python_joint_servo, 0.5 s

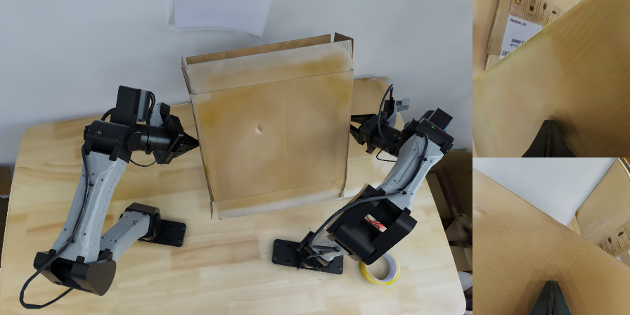R joints -33 89 75 -70 -69 -1, 323 -253 254, 54 76 -36, -10 -37 -93, 0. L joints -4 56 64 -70 39 -54, 196 114 257, 33 -65 -69, 51 -49 71, 0. Camera -99 -40 970, 36 6 -93, 16 -99 0
right.servo_j([-0.579, 1.558, 1.312, -1.220, -1.202, -0.017])
right.gripper.move(0.000)
left.servo_j([-0.066, 0.975, 1.116, -1.220, 0.673, -0.940])
left.gripper.move(0.000)

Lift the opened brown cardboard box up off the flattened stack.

right.servo_j([-0.492, 1.401, 1.149, -1.009, -1.305, -0.228])
left.servo_j([-0.083, 0.791, 1.037, -1.074, 0.630, -0.821])
